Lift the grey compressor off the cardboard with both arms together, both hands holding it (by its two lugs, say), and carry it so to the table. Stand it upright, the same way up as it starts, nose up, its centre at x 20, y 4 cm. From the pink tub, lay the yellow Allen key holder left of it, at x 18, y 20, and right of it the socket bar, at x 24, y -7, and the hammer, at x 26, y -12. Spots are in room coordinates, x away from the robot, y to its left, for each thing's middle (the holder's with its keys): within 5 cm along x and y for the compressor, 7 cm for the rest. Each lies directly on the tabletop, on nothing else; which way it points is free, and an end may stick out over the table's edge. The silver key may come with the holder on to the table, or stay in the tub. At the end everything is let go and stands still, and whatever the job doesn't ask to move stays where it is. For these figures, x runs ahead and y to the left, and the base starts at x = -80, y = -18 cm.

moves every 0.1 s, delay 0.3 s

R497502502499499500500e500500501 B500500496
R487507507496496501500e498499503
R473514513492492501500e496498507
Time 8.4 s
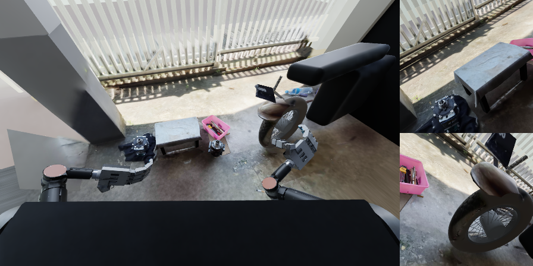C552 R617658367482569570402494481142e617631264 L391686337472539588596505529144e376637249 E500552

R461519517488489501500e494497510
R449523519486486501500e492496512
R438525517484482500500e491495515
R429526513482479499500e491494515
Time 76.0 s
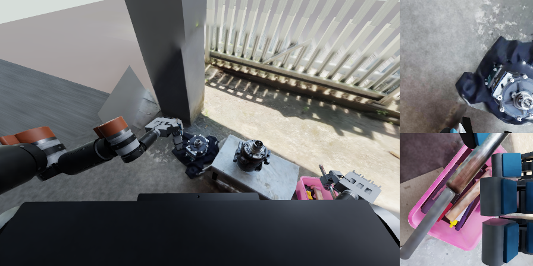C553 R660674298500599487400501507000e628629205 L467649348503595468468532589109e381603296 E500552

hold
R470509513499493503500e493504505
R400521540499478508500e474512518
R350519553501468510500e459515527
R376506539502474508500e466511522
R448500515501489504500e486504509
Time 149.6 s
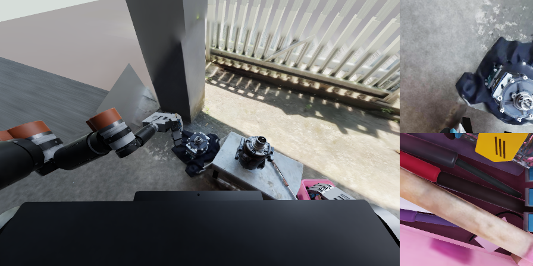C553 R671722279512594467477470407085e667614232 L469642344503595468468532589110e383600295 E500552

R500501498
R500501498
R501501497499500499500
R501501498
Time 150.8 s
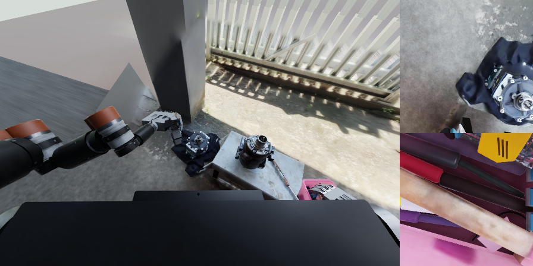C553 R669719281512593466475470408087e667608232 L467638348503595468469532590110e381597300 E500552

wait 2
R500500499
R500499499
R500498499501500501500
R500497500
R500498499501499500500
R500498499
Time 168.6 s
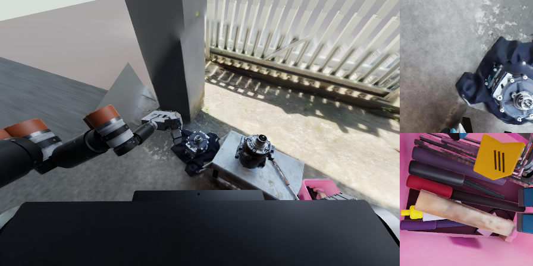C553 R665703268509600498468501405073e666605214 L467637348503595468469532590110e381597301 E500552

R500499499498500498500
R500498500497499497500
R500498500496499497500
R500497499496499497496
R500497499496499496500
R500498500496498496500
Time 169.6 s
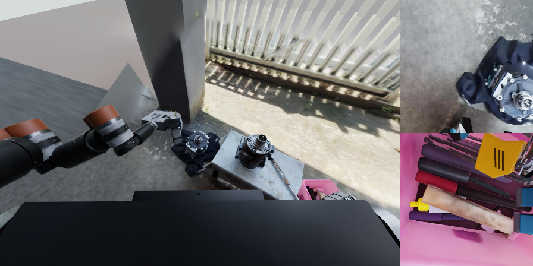C553 R665702268519597488471494405068e673594214 L467637348503595468469532590110e381597301 E500552

R500499500497497496494
R500499500497497496500
R500500500497496496500
R500500501498496496495
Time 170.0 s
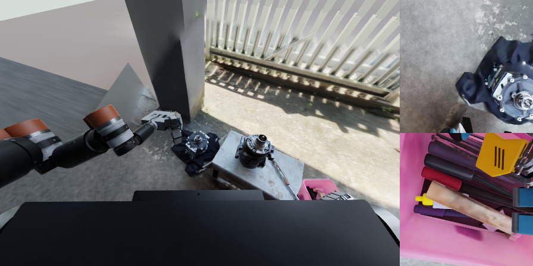C553 R665701268526595483474490404061e676589216 L467637348503595468469532590110e381597301 E500552

R500501500498496496495
R499501500498497497500
R499500501499498498500
hold
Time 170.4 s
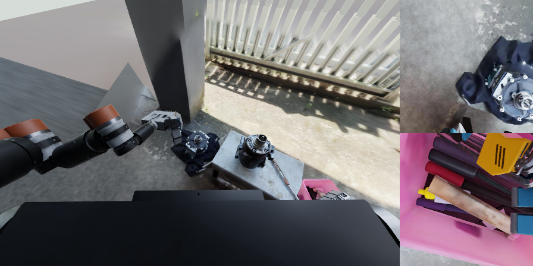C553 R665701268533592481479488403057e677586217 L467637348503595468469532590110e381597301 E500552

hold
hold
hold
hold
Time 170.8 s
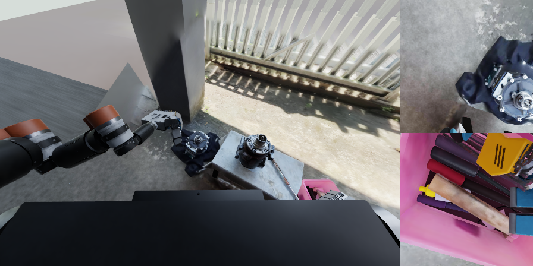C553 R665701268536591481481487403055e678585218 L467637348503595468469532590110e381597301 E500552

hold
R500501500499499500494
R500501500499499500494
R500500501
R500501501499499500500
R500501501499499500493
R499501501499499500493
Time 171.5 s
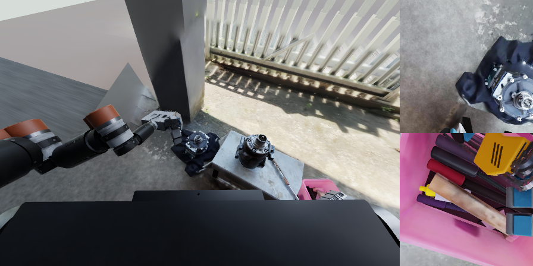C553 R665701268536591480482486403048e678585218 L467637348503595468469532590110e381597301 E500552

R499502501
R500502501499498501500
R500502501499498501493
R500501502499498500493
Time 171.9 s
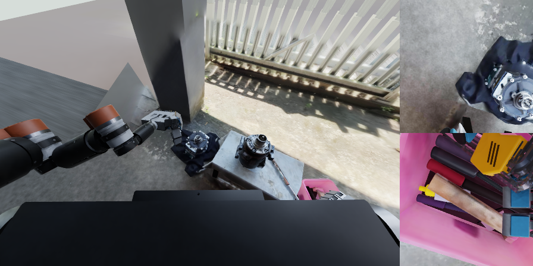C553 R664701268536591480483485403041e678585219 L467637348503595468469532590110e381597301 E500552

R499502501
R499502502
R499502502499499500493
R500503501499499500493
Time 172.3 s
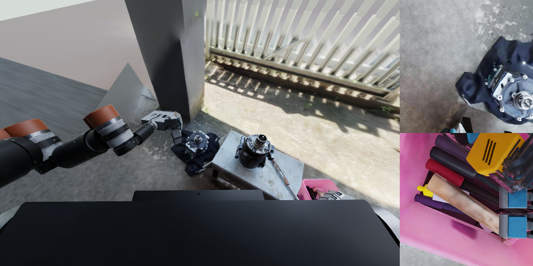C553 R664702269536591480486484402033e678585219 L467637348503595468469532590110e381597301 E500552

R500502501
R500502501
R500502501
R499502501
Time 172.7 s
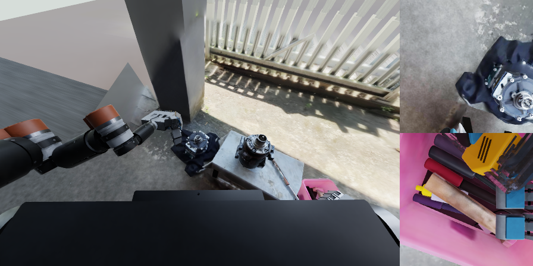C553 R664703269536591479486483402026e678586220 L467637348503595468469532590110e381597301 E500552

R499502501499500499493
R500502501499499499493
hold
hold
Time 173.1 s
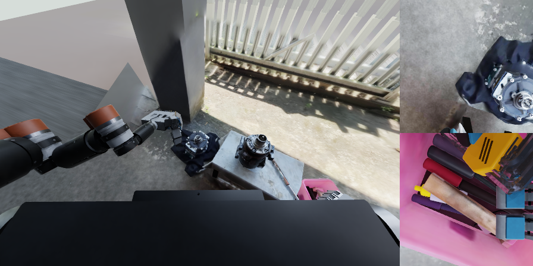C553 R664703270536591479486483402024e678586220 L467637348503595468469532590110e381597301 E500552

hold
hold
hold
hold
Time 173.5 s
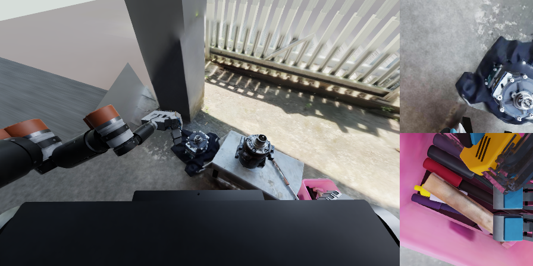C553 R664703270537591479487483402019e678586220 L467637348503595468469532590110e381597301 E500552

hold
R500499499
R500498497
R500498495
R500497494
R500497494500500500495
R500497494500501500495
R500496493
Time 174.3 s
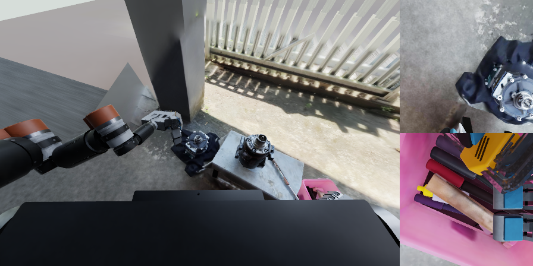C553 R664702268537590479487483402019e678585220 L467637348503595468469532590110e381597301 E500552

R499496492
R500497494500500500495
R500498495500500500495
R500498496
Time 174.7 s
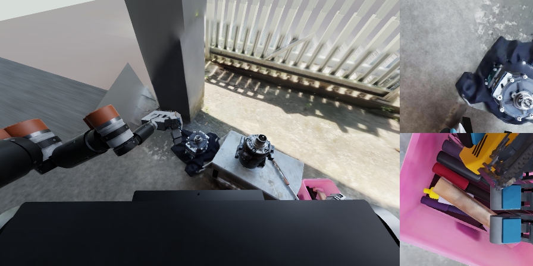C553 R664700265537590479486483403015e679583219 L467637348503595468469532590110e381597301 E500552

R500499497
R500499498
R500499498
R500499497
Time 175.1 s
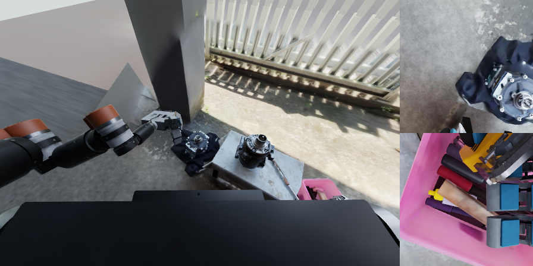C553 R664699263537590479486483403010e679581218 L467637348503595468469532590110e381597301 E500552

R500500498
R500500498
R500499498
R500499498
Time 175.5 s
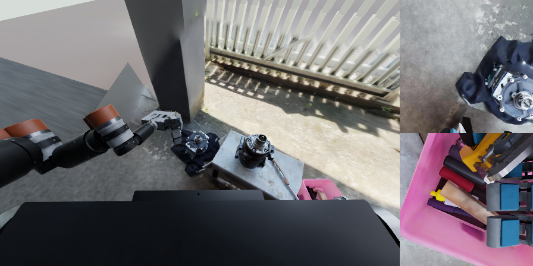C553 R664699262537590479486483403010e679581218 L467637348503595468469532590110e381597301 E500552

R500500498
R500500498
hold
R500500499
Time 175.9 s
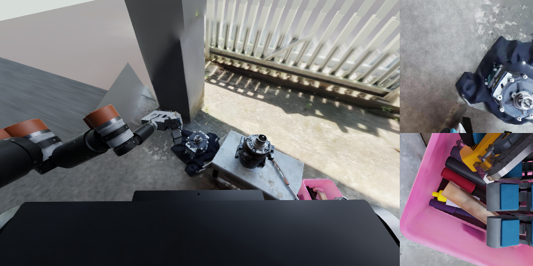C553 R663698261537590479486483403010e679580218 L467637348503595468469532590110e381597301 E500552

R500499499
R500499498
R500500498
R500500499
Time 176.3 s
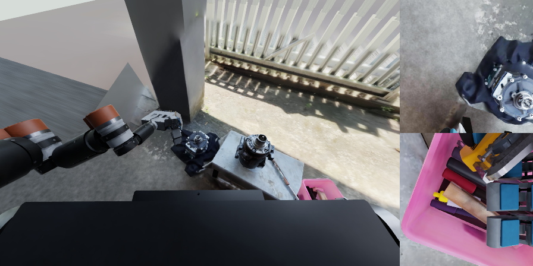C553 R663698261537590479486483403010e679580217 L467637348503595468469532590110e381597301 E500552

hold
hold
hold
hold
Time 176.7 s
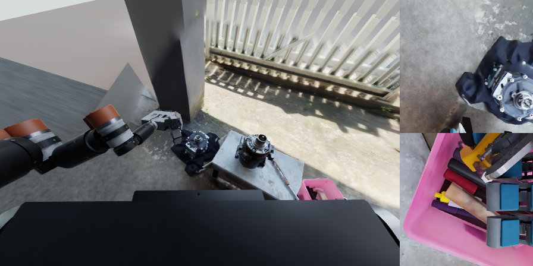C553 R663698260537590479486483403010e679579217 L467637348503595468469532590110e381597301 E500552

hold
R500500499
hold
R500500499
R500498498500500500491
R500496498500500500491
R500493498
R500490498
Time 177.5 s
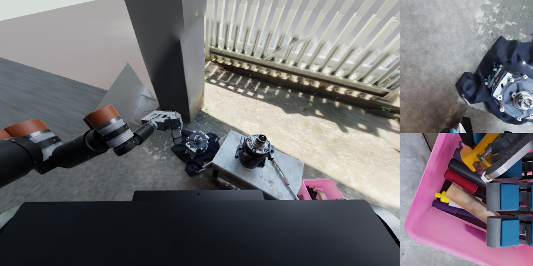C553 R663697260537590479486483403005e680579217 L467637348503595468469532590110e381597301 E500552

R500489498
R500488499
R500488499
R500488499
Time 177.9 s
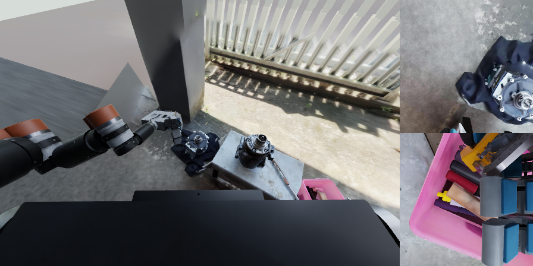C553 R663693259537590479486483402000e681575218 L467637348503595468469532590110e381597301 E500552

R501487500
R501487500
R501487500
R500492499
